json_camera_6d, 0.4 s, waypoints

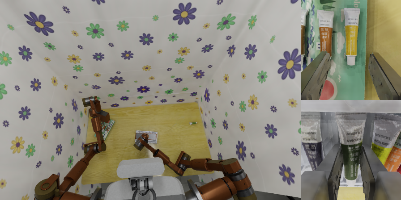R -30 301 1232, 2 22 97, -100 -5 3, 12. L -411 193 1242, -10 70 71, -92 -33 19, 30. Camera 1255, -1 -45 -89
{"right": {"position": [-0.030, 0.301, 1.232], "rotation": [-0.059, 0.974, -0.221, -0.998, -0.053, 0.033], "gripper": 0.012}, "left": {"position": [-0.411, 0.193, 1.242], "rotation": [-0.366, 0.633, -0.682, -0.925, -0.329, 0.190], "gripper": 0.030}}

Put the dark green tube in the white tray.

{"right": {"position": [-0.030, 0.301, 1.232], "rotation": [-0.064, 0.972, -0.226, -0.997, -0.056, 0.043], "gripper": 0.027}, "left": {"position": [-0.411, 0.192, 1.242], "rotation": [-0.365, 0.633, -0.683, -0.925, -0.328, 0.190], "gripper": 0.031}}
